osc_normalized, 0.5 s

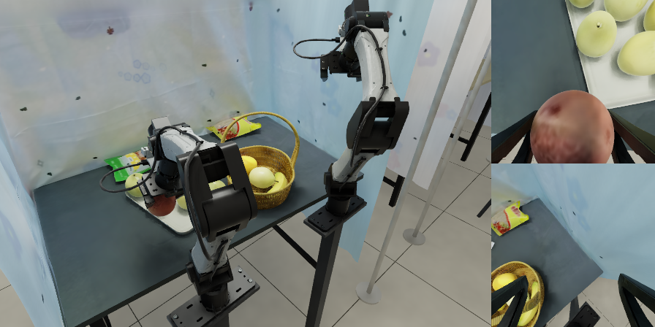R 154 -370 365, 49 -45 -75, -68 -73 0, 97. L 260 207 144, 40 13 -91, -7 -98 -17, 72. Camera -384 459 719, 62 -53 -58, -65 -76 -1

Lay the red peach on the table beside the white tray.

[0.000, 0.000, 0.000, 0.000, 0.000, 0.000, -0.99, 0.046, 0.218, -0.419, -0.005, 0.078, 0.161, -0.24]
